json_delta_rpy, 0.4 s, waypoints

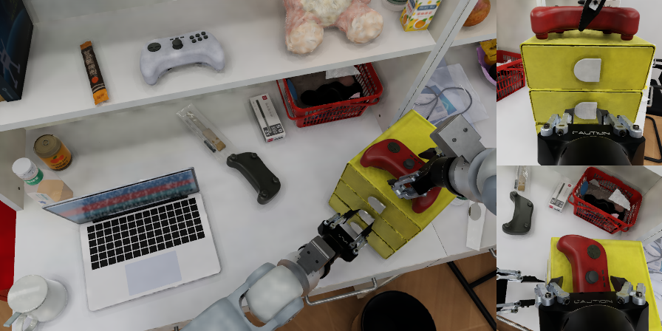R 445 -290 251, 49 -1 -87, 41 -88 25, 79. L 406 -231 116, 44 -81 -39, -88 -48 0, 37. Camera 175 73 922, 45 -10 -89, -21 -98 0

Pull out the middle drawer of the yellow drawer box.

{"right": {"position": {"x": 9.2, "y": -2.1, "z": -14.6}, "rotation": {"roll": 10.5, "pitch": 2.0, "yaw": 2.4}, "grip": 0.80}, "left": {"position": {"x": -0.2, "y": -0.1, "z": -0.2}, "rotation": {"roll": 0.1, "pitch": -0.1, "yaw": 0.0}, "grip": 0.00}}
